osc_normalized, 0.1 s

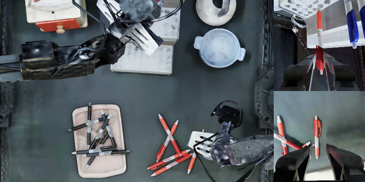R -146 -208 64, -13 4 -99, -33 -94 0, 26. L 210 -42 276, 67 -61 -43, 69 72 5, 11. Camera 1 1 852, 2 -1 -100, 1 -100 1

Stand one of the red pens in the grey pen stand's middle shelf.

[-0.008, 0.006, -0.019, 0.000, 0.000, 0.000, 0.11, -0.001, -0.002, 0.003, 0.000, 0.000, 0.000, 1.00]
